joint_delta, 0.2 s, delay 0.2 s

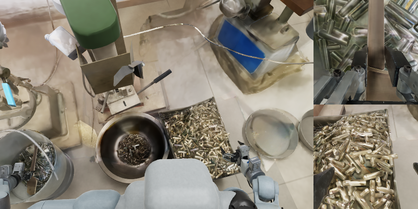R joints -121 69 70 134 28 -28 -29, 303 -335 380, 79 21 -58, 25 -97 -1, 101. L joints 36 3 65 -59 -92 -2 34, 224 761 205, 40 0 -92, 1 -100 0, 22. Camera 0 46 1542, 42 -1 -91, -3 -100 0

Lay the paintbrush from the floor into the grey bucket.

L502491503510499501502517
